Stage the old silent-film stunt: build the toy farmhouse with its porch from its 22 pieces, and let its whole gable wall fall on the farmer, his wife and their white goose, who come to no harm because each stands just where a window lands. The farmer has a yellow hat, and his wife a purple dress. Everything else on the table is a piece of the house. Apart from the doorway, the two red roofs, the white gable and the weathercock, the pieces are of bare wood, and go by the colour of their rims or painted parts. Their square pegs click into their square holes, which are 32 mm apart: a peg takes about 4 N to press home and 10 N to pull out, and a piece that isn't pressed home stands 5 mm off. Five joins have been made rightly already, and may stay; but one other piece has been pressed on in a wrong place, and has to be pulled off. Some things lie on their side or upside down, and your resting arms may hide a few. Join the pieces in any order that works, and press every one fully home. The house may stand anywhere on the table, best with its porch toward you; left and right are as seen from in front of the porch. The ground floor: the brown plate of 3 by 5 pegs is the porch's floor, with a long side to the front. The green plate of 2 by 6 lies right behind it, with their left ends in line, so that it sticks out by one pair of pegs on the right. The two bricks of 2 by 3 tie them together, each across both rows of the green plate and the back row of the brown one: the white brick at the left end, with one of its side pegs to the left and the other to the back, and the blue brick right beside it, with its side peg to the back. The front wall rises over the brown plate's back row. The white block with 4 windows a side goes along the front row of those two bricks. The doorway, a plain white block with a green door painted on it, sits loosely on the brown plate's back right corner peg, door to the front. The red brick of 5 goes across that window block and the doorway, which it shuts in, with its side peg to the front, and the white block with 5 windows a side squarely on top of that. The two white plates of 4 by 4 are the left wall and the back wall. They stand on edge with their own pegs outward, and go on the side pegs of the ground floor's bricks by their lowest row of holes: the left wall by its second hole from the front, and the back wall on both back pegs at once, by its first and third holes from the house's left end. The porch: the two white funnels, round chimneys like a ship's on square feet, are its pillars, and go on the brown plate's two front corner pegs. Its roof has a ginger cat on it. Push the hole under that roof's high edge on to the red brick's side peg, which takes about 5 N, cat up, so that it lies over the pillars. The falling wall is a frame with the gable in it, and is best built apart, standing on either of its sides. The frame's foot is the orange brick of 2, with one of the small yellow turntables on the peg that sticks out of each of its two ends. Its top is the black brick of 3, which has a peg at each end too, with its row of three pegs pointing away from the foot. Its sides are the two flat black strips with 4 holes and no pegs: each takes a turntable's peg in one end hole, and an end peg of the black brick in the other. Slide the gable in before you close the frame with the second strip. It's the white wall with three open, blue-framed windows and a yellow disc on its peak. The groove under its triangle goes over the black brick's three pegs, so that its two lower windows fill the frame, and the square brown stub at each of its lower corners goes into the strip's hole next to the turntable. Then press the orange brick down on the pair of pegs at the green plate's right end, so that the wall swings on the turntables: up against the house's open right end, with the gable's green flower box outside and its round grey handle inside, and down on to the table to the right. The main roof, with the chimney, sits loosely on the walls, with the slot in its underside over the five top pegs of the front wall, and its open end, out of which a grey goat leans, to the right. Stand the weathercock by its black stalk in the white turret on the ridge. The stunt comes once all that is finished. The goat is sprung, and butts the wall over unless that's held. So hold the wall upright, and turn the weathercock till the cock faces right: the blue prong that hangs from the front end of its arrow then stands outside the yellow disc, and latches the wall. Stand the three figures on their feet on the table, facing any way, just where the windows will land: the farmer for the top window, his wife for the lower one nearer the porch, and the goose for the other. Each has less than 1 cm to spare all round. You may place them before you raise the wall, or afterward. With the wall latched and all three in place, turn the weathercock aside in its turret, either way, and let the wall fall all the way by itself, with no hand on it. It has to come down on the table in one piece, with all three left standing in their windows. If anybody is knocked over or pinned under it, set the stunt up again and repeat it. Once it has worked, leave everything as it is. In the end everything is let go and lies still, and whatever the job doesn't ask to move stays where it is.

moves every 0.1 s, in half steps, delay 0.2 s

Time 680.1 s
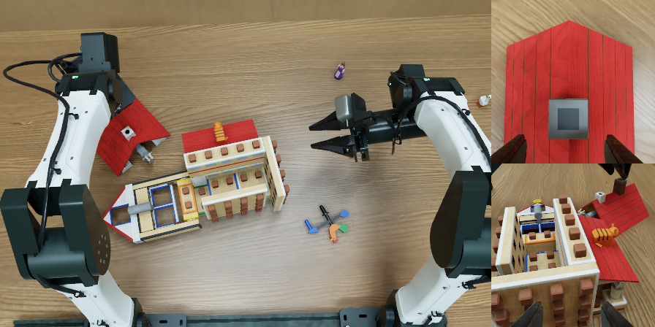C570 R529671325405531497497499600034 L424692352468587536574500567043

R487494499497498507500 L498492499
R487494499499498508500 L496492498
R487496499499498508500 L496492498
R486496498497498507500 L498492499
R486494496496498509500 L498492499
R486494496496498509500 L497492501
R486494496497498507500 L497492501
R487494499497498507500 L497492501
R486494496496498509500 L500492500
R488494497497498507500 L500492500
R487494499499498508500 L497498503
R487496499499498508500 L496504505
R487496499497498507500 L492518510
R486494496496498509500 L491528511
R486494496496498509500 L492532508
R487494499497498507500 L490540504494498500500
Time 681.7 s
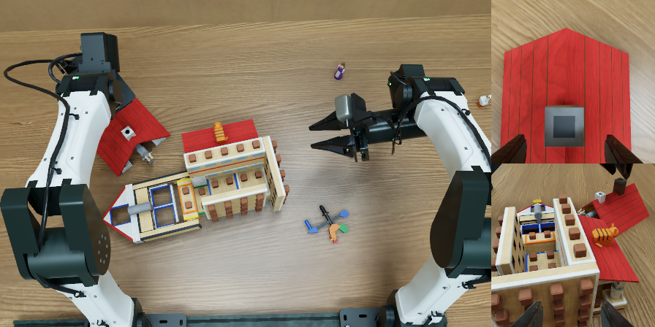C570 R529671325405531497496499600034 L423692354467586539574498567043

R487494499497498507500 L488540504494498500500
R487494499499498508500 L488538504
R487494499499498508500 L488536504
R487496499497498507500 L488534502
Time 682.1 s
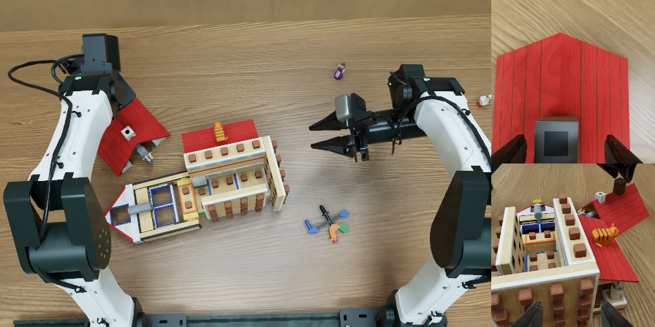C570 R529671325405531497496499600034 L423695355467586539574498568043

R486494496496498509500 L488534502
R487494499497498507500 L488534502
R487494499497498507500 L491530501494502500500
R487494499499498508500 L493526497494502500500
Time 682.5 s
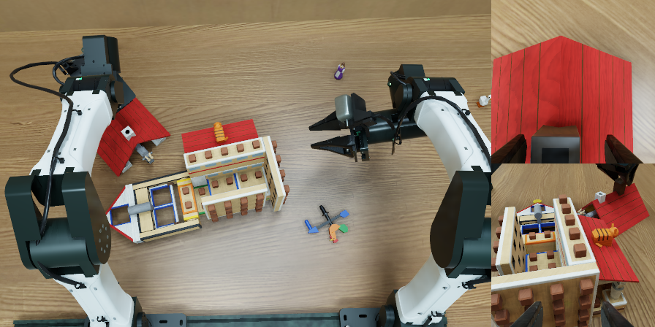C570 R529671325405531497496499600034 L422697356467586539573497568043

R487494499499498508500 L495522496494502500500
R487494499497498507500 L495520496494502500500
R486494496496498509500 L496520498494502500500
R487494499497498507500 L496520498
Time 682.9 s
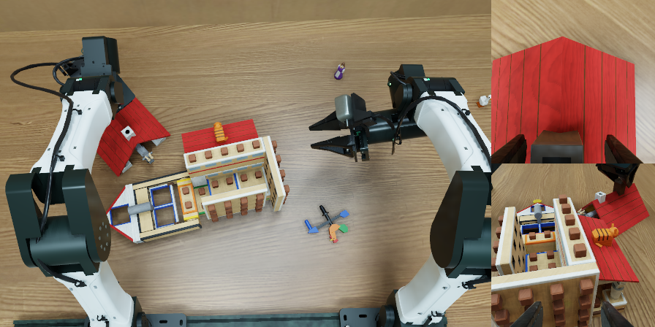C570 R529671325405531497496499600034 L421698356467586539573498568043

R487494499499498508500 L496520498
R487494499499498508500 L496520498
R487494499497498507500 L496518498
R486494496496498509500 L496514498
R487494499497498507500 L496510498
R487494499499498508500 L496508498
R487494499499498508500 L496508498
